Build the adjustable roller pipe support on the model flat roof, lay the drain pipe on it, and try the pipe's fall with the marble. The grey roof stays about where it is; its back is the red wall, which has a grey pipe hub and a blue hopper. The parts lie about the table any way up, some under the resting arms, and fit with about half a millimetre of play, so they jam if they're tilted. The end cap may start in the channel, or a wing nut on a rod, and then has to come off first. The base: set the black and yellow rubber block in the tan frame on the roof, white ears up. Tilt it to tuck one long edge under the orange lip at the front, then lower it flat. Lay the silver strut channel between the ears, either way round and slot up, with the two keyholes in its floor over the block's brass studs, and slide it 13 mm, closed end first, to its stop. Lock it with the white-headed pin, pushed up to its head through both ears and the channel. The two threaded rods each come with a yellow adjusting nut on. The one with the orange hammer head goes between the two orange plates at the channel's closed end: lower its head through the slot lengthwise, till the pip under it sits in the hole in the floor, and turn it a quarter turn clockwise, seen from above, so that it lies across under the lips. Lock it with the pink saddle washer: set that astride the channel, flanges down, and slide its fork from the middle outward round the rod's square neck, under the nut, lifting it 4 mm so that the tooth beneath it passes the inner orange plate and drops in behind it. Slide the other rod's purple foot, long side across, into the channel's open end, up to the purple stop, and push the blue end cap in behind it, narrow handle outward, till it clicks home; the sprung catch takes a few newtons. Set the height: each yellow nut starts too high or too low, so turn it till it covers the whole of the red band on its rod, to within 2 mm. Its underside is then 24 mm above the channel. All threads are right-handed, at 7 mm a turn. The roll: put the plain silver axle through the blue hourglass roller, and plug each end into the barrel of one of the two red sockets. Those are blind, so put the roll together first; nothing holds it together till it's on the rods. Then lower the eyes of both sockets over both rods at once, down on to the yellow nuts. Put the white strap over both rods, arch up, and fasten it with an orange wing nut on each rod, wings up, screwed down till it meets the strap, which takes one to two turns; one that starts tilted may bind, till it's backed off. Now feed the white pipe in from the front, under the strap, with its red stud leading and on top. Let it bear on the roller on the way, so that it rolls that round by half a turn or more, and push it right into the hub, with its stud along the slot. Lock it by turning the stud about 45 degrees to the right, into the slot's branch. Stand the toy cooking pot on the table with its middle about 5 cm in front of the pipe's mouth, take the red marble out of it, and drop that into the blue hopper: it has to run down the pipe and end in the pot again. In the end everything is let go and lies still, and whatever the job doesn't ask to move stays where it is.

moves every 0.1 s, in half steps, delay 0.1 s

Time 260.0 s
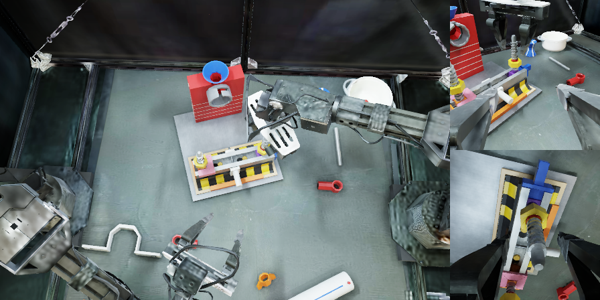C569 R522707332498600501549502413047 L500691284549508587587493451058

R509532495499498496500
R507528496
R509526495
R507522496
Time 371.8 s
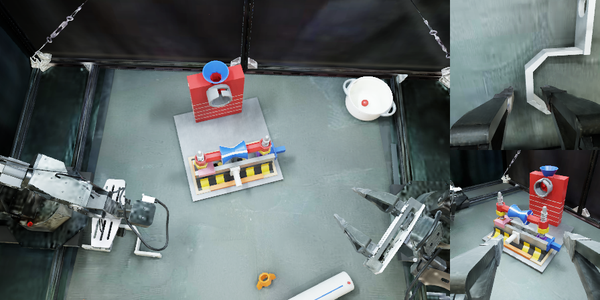C569 R556676292422507562562497578059 L439732289517598492492493401027

L499518499
L499512499
L499514499
L499516499
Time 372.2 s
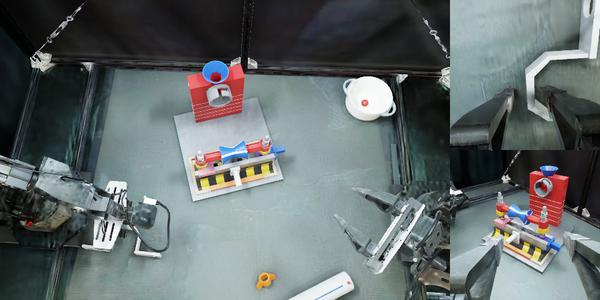C569 R556676292422507562562497578059 L439734289517598492492494401027

L499510499
L499504499
hold
hold
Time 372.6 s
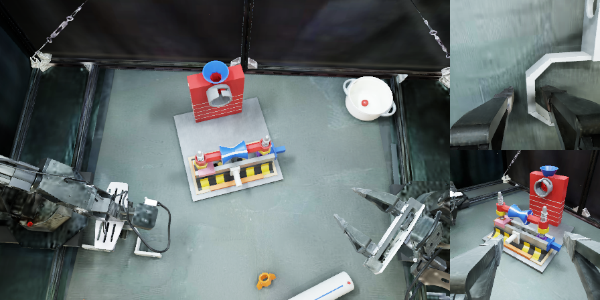C569 R556676292422507562562497578059 L440735289516598492492494401027

hold
L497502500499500501473
L497502500499500501473
L499502501501500501487
L501500501500500500493
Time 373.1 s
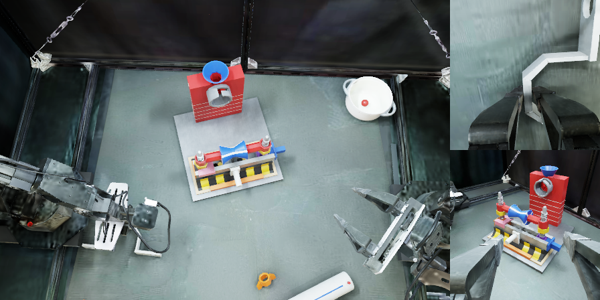C569 R556676292422507562562497578059 L439736289516598492492493401007

L500500503500500500493
L501500501500500500493
hold
hold
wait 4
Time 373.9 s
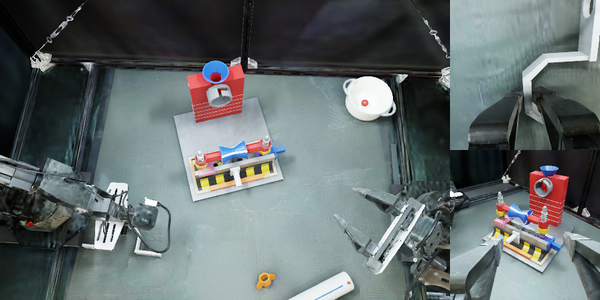C569 R556676292422507562562497578059 L439736289516598492492493401007

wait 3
R503512497505502506500 L511474512504498502493
R507522493509502510500 L523448522508496500493
R508520490511502509500 L527446521507494499493
R507518493510500508500 L541450530513494499493
R507522496507500507500 L550456544518494502493
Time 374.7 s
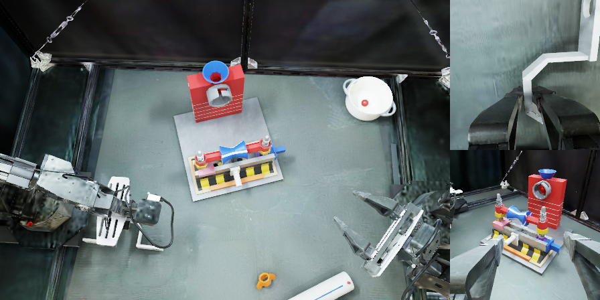C569 R557680291423500564563496577059 L442729293513599498493499400007

R507522496507498507500 L554458548520494504493
R506512497504498504500 L558456550524496503493
R504504499 L561454547527496503493
L561452547528496501493
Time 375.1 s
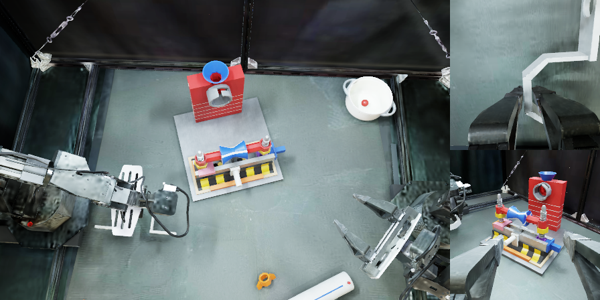C569 R558682290422496563563496578059 L451723302509599512495513401008

L564448541530498500493
L568442536531498499493
L561446526528498499493
L563444519531498499493
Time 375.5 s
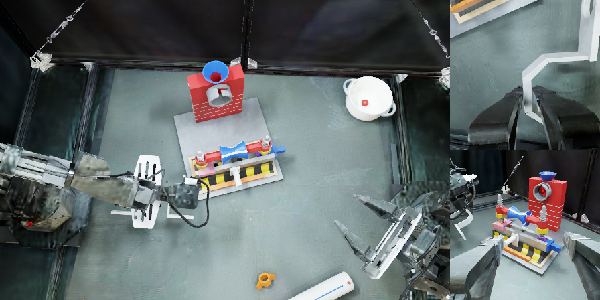C569 R558682290422496563563496578059 L460715309506595530496530405008

L567438517536496498493
L555448513530498497493
L553444508531498496493
L559436511537496496493
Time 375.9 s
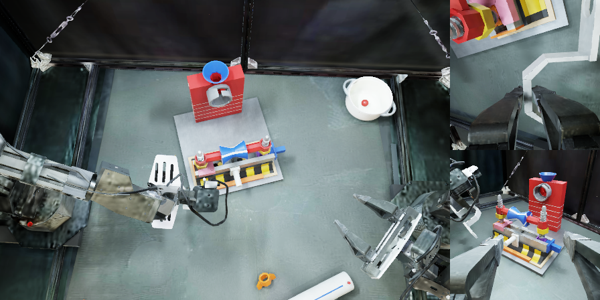C569 R558682290422496563563496578059 L469708312504588548496548412008

L548446505529496496493
L546440507531496496493
L552430510537492496493
L542440505529494493493
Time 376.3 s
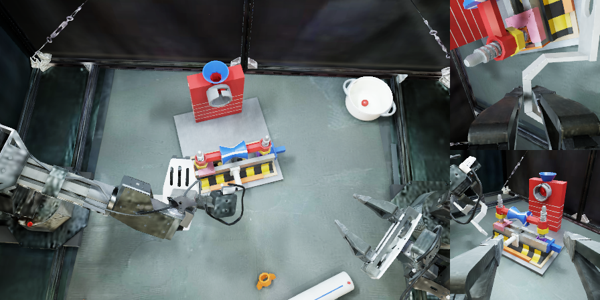C569 R558682290422496563563496578059 L478700314500576565496565424008

L544436506531494493493
L550428511537494493493
L553416514544494492493
L552410515546492491493
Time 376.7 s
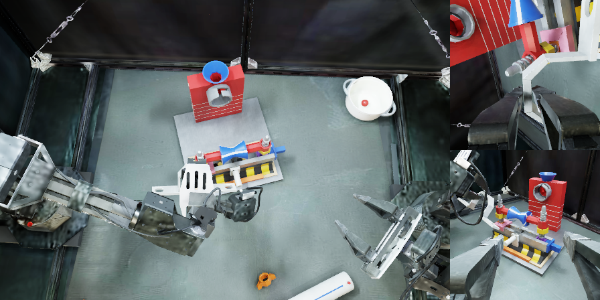C569 R558682290422496563563496578059 L484693316498563577497577436008

L550414519547492492493
L549418521547494492493
L545420526547492490493
L544418530547490490493
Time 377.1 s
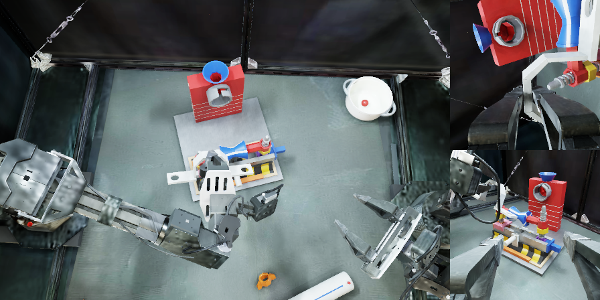C569 R558682290422496563563496578059 L494682320495537593498593463008

L541424533546490488493
L537432534542492486493
L527444527532494487493
L520458522525496488493
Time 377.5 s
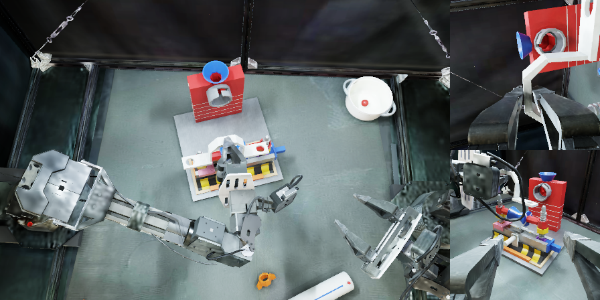C569 R558682290422496563563496578059 L501675325491513599499599487008

L516466521523498487493
L513472520520498487493
L505476512513498488493
L498480507509500489493
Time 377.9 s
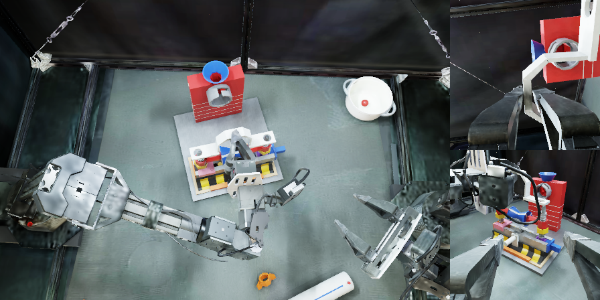C569 R558682290422496563563496578059 L504676328491503600498600497008

L496482501506500489493
L494486503505500490493
L493486504503500492493
L494486505503500492493
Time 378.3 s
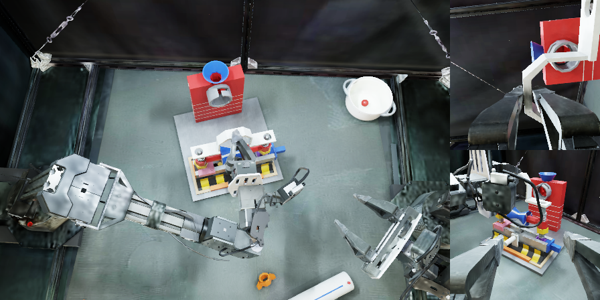C569 R558682290422496563563496578059 L504677328491502600498600498008

L494484503503500492493
L494478503505500490493
L496476501503500489493
L496474501503500489493
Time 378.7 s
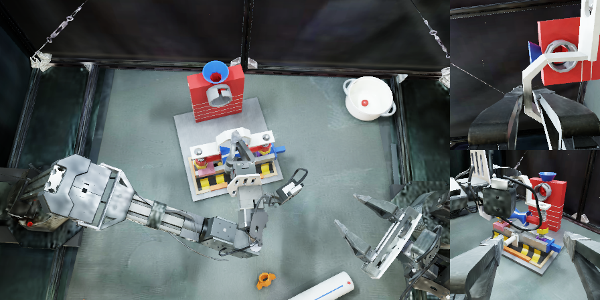C569 R558682290422496563563496578059 L504679328492501600497600499008

L496474501502500490493
L496474501502500490493
L496474501502498490493
L494476500502498493493
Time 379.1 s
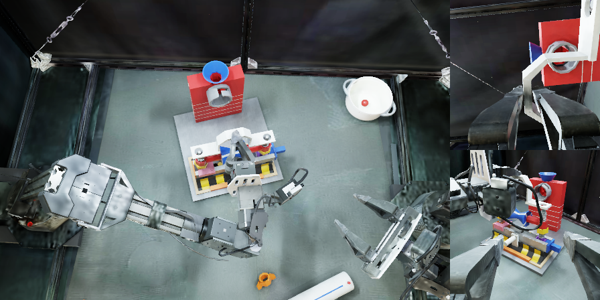C569 R558682290422496563563496578059 L504678328492500600499600500008

L496480501
L499486501
L500494500
hold
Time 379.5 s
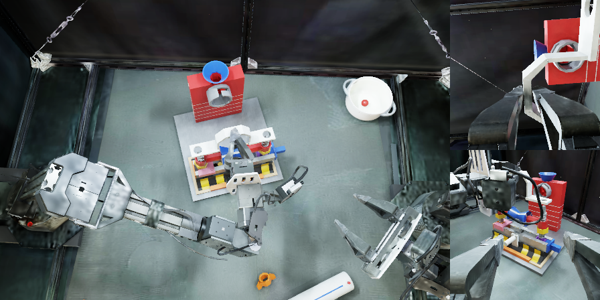C569 R558682290422496563563496578059 L503676329491500600501600500008

hold
hold
hold
hold
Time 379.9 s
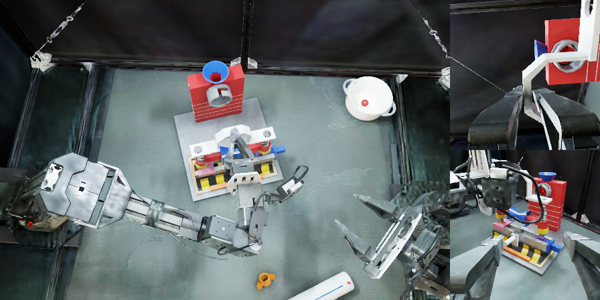C569 R558682290422496563563496578059 L503676329491500600501600500008

hold
L503500497497500497493
L506500497
L507508496497500497493
L507514496
L507522496
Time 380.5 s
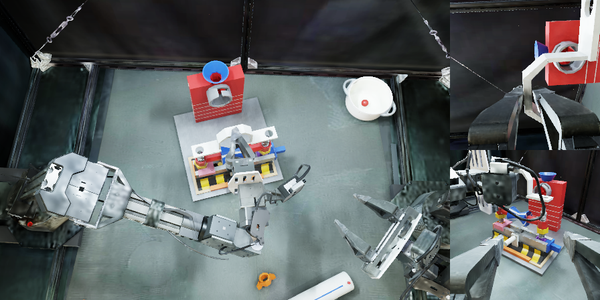C569 R558682290422496563563496578059 L504675328491501600505600499008

L506526497
L504532496
L503534497
L503536497500500506493
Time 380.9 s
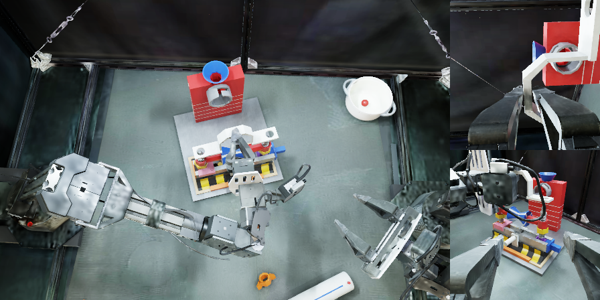C569 R558682290422496563563496578059 L504676328490502600507600499008

L503536497500500508493
L503536497501500507493
L503530500501500507493
L501526499501502507493
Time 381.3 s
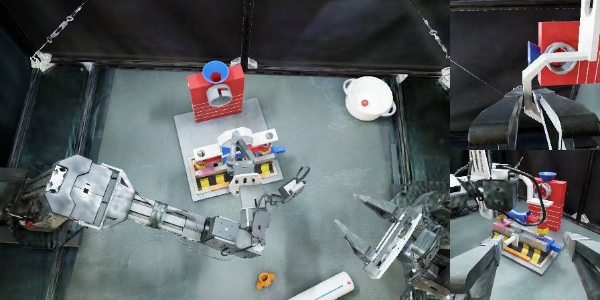C569 R558682290422496563563496578059 L504678328490502599506600498008

L503526497501502507493
L501524499501500507493
L501524499500500506493
L503526497500502506493
L501524499
L501524499500500506493
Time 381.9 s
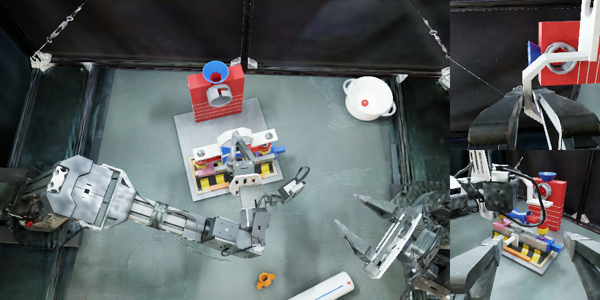C569 R558682290422496563563496578059 L504678328490501600505600500008

L500520500
L500520500
L500518497
L500518497
L500504500497500500493
L501490501494500497493
L497488503494502497493
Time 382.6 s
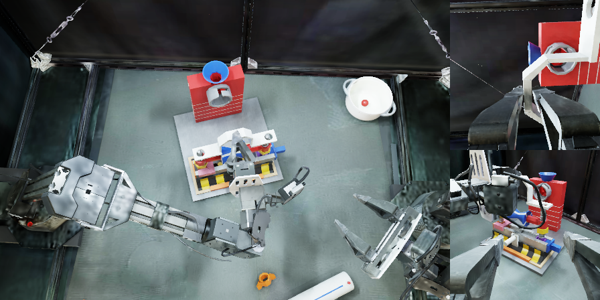C569 R558682290422496563563496578059 L504679328490501600504600500008

L493486504
L491486505499502499493
L490488507
L493494504500502500493
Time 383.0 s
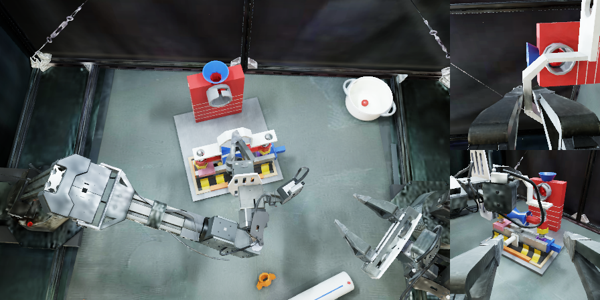C569 R558682290422496563563496578059 L504679329492503600504600498007

L497500503
L499504501501500501493
L499508501
L499512501
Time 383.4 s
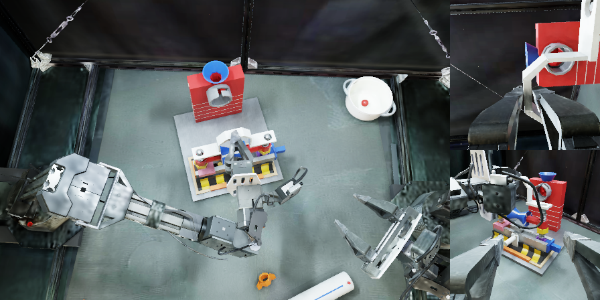C569 R558682290422496563563496578059 L504679329492503600504600498007

L499516501
L500516500
L500512500
L499508501
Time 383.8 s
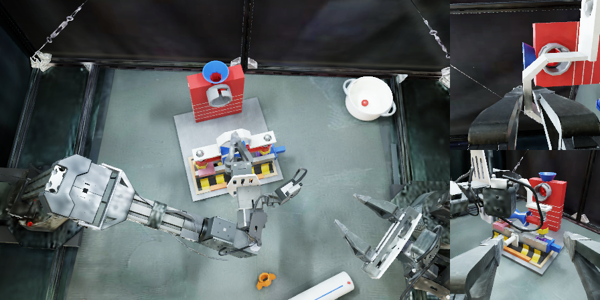C569 R558682290422496563563496578059 L504681329492502600505600498007

L499506501
L500504503
hold
L499504501
L499504501
hold
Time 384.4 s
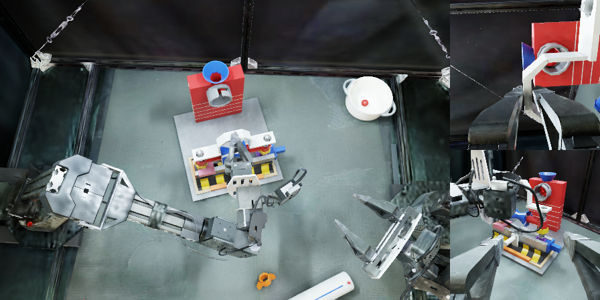C569 R558682290422496563563496578059 L504682329492502600504600498007

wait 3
L499496501
L497494503
L499498501
L500502500
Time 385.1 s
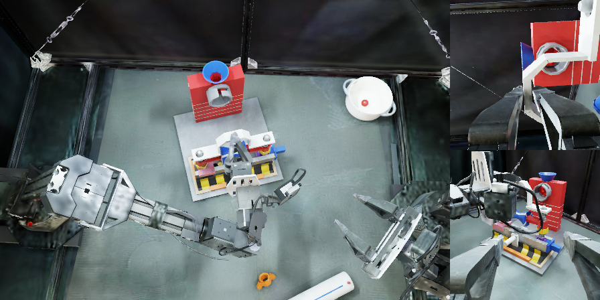C569 R558682290422496563563496578059 L503682329492502600503600498007

L501502499
L501504499
L500506500
L500508500
L500504500
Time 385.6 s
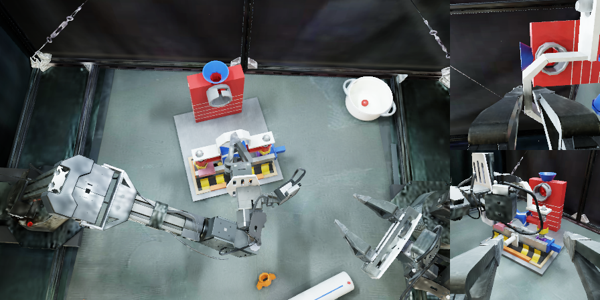C569 R558682290422496563563496578059 L503683329492502600503600499008

hold
hold
hold
L501506499
L501512499
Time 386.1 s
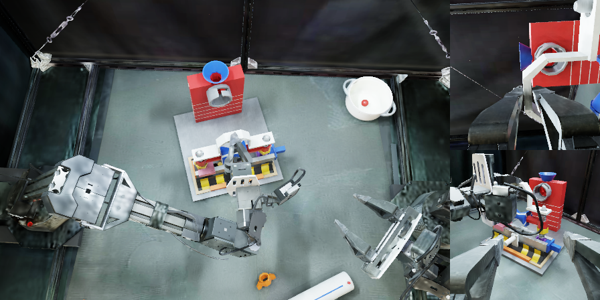C569 R558682290422496563563496578059 L503683329492502600503600498008

L501514499
L501516499
L500512497
L500514497
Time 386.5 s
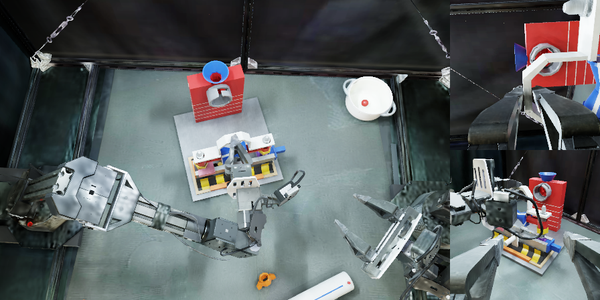C569 R558682290422496563563496578059 L504686329492502600503600498008

L500514497
L500514497
L501512499
L500514500501502501493
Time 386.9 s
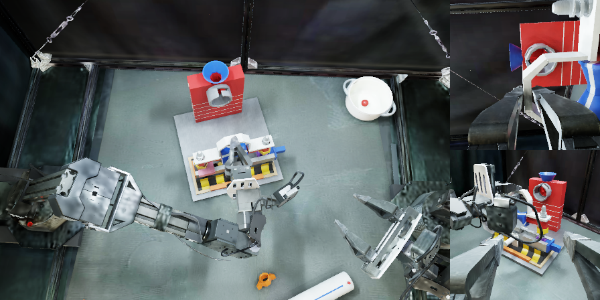C569 R558682290422496563563496578059 L504688329492502600503600499008

L500512500
L500508497
L500508497
L500508497
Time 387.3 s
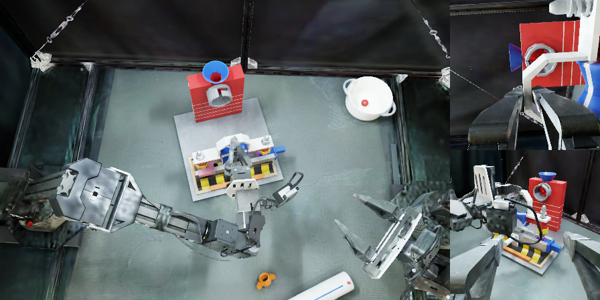C569 R558682290422496563563496578059 L504688329492501600503600500007

L500508497
L500508497
L500500500
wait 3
L500500500500500500516
L500502500500500500516
L500500500500500500512
hold
hold
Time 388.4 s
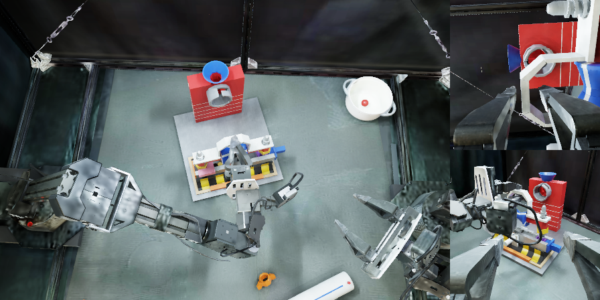C569 R558682290422496563563496578059 L504689329493501600503600499022

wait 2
L503492470
L506490441500500497500
L507490445
L510494440
L510498440
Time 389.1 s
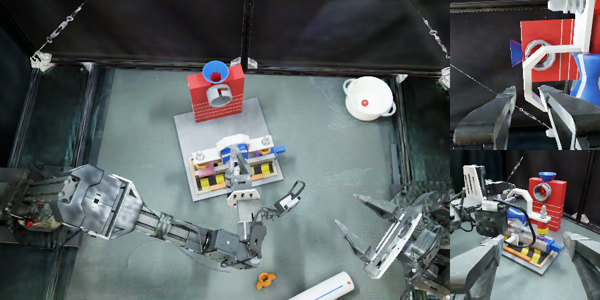C569 R558682290422496563563496578059 L504688322492501600504600499022

L509500438497506503500
L507502437496510504500
L496502433489518512500
L482504435486522521500
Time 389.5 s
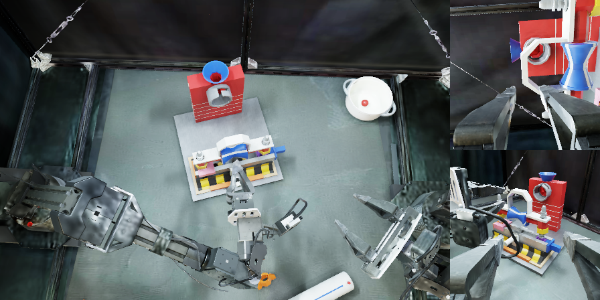C569 R558682290422496563563496578059 L505689312496503600499600497022

L469506445486522526500
L460506453486520529500
L455506457486524532506
L456506454483526532506
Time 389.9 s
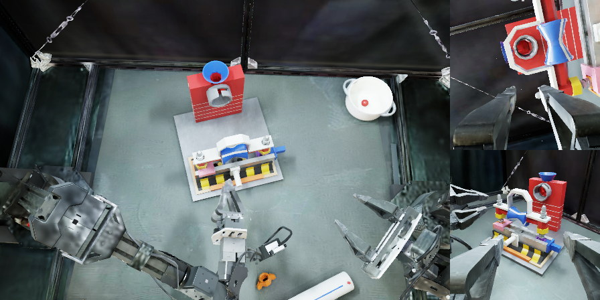C569 R558682290422496563563496578059 L500692305506509599481598492023

L456508448482530530506
L456510445482530530500
L454510447482530530500
L453510448482530530500
